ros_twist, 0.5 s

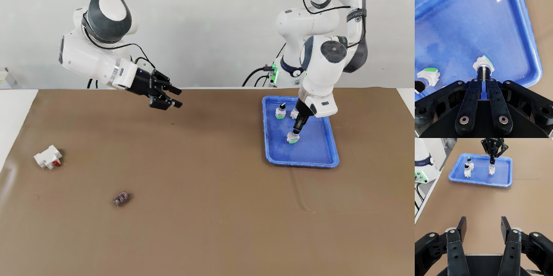R 431 -107 242, -6 80 -60, 100 7 0, 54. L 445 310 88, -1 -1 -100, 85 -53 0, 8. Camera 1040 -33 875, -58 2 -81, 3 100 0

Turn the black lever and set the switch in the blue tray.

right_twist: {linear: {x: 0.001, y: -0.001, z: 0.000}, angular: {x: 0.00, y: 0.00, z: 0.00}}
right_gripper: {position: 0.054}
left_twist: {linear: {x: 0.000, y: 0.001, z: -0.001}, angular: {x: 0.01, y: 0.00, z: 0.01}}
left_gripper: {position: 0.000}
